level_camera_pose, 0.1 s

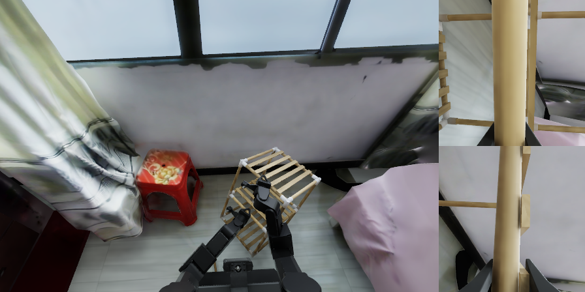R 221 898 608, 23 24 94, 19 -96 20, 23. L 162 1172 555, 53 40 74, 31 -91 27, 17. Camera 1528, -1 73 69, 100 1 0
R555725402523524594519404520023 L541793389553540574531409527017

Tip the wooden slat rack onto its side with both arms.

R557718407525527593525405520000 L539786394555544571536411528000
